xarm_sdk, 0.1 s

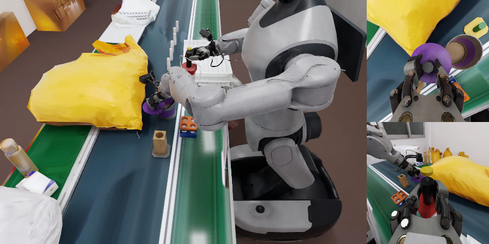R 326 -294 293, 86 51 1, 51 -86 -1, 28. L 500 -93 157, 48 -33 -82, -72 -68 -15, 28. Camera 357 755 919, 0 -69 -73, -100 1 0
right.set_servo_cartesian([326.0, -293.9, 293.5, -22.1, -89.2, -127.1])
right.set_gripper_position(201)
left.set_servo_cartesian([499.6, -93.1, 156.9, -169.7, -34.0, -52.4])
left.set_gripper_position(194)

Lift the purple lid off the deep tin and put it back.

right.set_servo_cartesian([326.1, -294.2, 293.6, -21.4, -89.2, -127.7])
right.set_gripper_position(3)
left.set_servo_cartesian([493.6, -103.5, 155.0, -169.6, -33.9, -52.5])
left.set_gripper_position(0)
